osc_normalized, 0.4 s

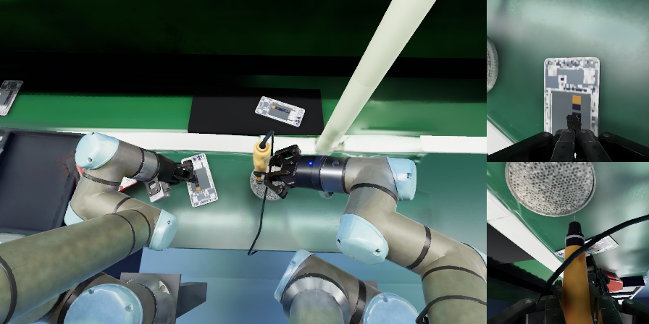R 330 -30 190, 28 78 -56, -94 34 0, 31. L 345 173 70, 16 -44 -89, -30 83 -46, 0. Camera 77 2 783, 41 2 -91, 3 -100 -1

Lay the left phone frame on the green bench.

[0.000, 0.000, 0.000, 0.000, 0.000, 0.000, 1.00, 0.002, -0.001, -0.025, -0.374, -0.143, 0.001, 0.99]
